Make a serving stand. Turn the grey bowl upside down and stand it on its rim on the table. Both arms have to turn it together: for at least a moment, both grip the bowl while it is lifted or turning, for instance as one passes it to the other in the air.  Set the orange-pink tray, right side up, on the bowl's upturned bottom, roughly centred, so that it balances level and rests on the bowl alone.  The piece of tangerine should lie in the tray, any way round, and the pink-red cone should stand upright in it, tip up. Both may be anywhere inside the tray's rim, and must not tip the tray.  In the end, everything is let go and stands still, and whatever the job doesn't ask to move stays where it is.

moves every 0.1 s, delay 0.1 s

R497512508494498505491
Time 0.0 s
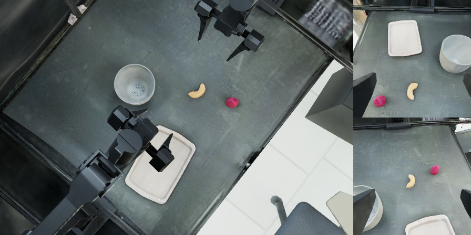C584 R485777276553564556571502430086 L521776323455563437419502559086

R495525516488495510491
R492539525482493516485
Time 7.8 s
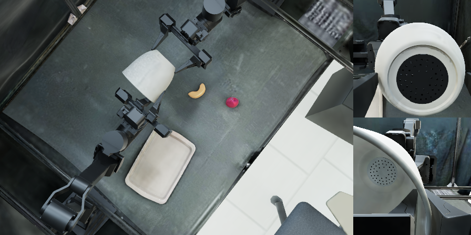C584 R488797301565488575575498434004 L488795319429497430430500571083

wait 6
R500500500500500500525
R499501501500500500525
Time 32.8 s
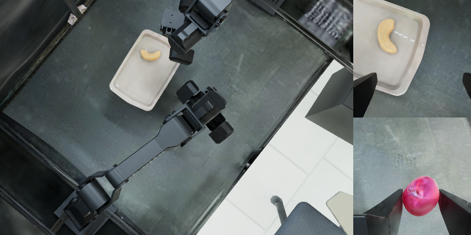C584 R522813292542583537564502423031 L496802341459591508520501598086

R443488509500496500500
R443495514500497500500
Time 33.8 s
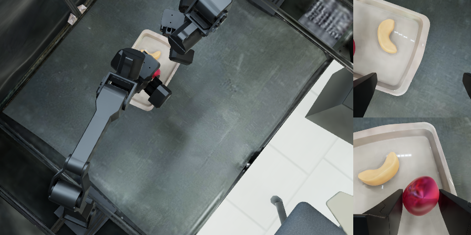C584 R479814317537583541573502432031 L496802341459591508520501598086

R500520501
R500513500
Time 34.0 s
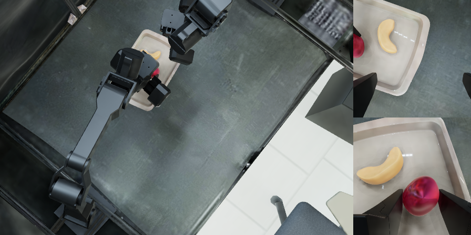C584 R479819318537583541573501432031 L496802341459591508520501598086

R501504500
hold
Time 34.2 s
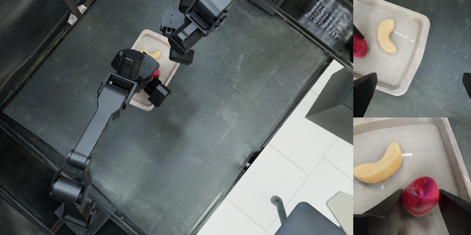C584 R479820318537583541573501432031 L496802341459591508520501598086

hold
hold
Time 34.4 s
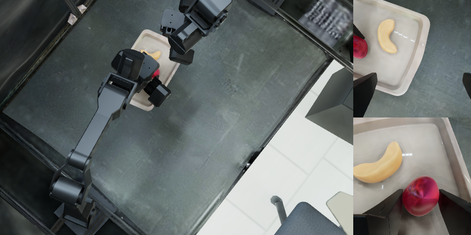C584 R479820318537583542573501432031 L496802341459591508520501598086

hold
R500500500500500500519
R500501500500500500519
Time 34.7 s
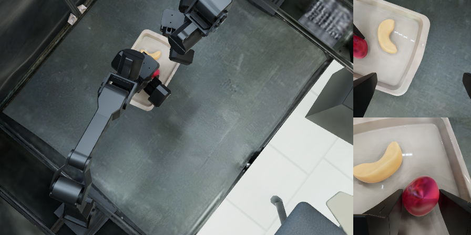C584 R479820318537583542573501432034 L496802341459591508520501598086

R500500500500500500512
hold
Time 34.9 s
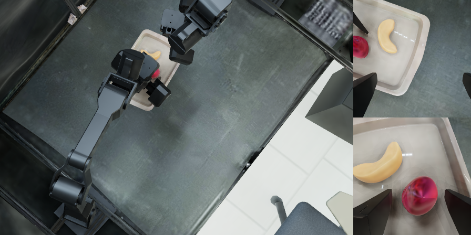C584 R479820318537583542573502432049 L496802341459591508520501598086

hold
hold
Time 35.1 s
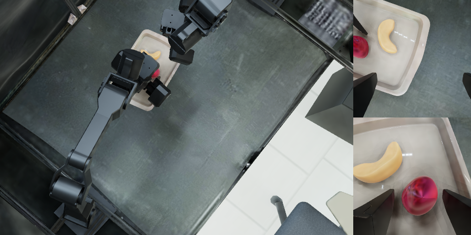C584 R479820318537583542573502432048 L496802341459591508520501598086

hold
R496487496
R493474492
R490468485500500500506
